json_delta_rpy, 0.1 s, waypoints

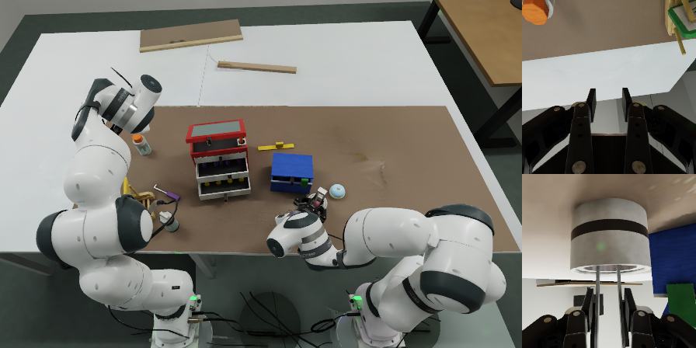R 350 -172 91, 70 -53 -48, 62 79 3, 34. L 546 614 279, 4 68 -73, -99 13 7, 33. Camera -143 49 1130, 51 0 -86, 0 -100 -1

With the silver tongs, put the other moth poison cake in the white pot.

{"right": {"position": {"x": 0.9, "y": 2.7, "z": -1.9}, "rotation": {"roll": -0.2, "pitch": 0.1, "yaw": -0.2}, "grip": 0.00}, "left": {"position": {"x": 1.1, "y": -0.1, "z": 0.2}, "rotation": {"roll": 0.0, "pitch": 0.0, "yaw": -0.1}, "grip": 0.39}}
